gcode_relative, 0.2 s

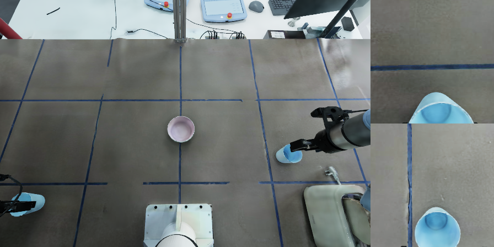R 314 -464 145, 0 -1 -100, -1 -100 1, 88. L 136 552 108, 0 0 -100, -2 -100 0, 76. Camera 184 -22 786, 35 -1 -94, -1 -100 0

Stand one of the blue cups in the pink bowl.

T2 G91 G1 X10.8 Y-35.0 Z-6.2 A0.5 B-0.1 C0.0 S35.6
